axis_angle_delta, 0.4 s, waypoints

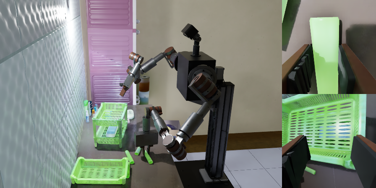R 464 -56 290, 51 28 -81, -12 -91 -39, 43. L 335 305 20, 1 0 -100, -99 -16 -1, 23. Camera 528 1773 958, -10 -93 -34, -99 11 0

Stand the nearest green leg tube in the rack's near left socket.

right position: -3.2 7.1 0.7; rotation: -0.38 -0.57 0.73 31.6; gripper: 4.4
left position: 0.0 0.0 0.0; gripper: 1.9
